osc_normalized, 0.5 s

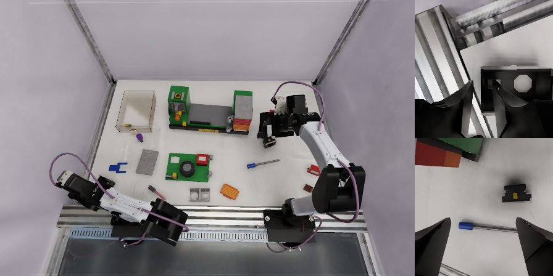R 321 -233 138, 47 33 -82, 25 -94 -24, 89. L 71 492 53, 26 66 -71, 94 -35 1, 26. Camera -173 12 956, 50 1 -87, 2 -100 -1

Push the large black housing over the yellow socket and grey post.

[0.000, 0.000, 0.000, 0.000, 0.000, 0.000, -1.00, 0.005, -0.001, 0.001, 0.001, -0.003, -0.015, 1.00]
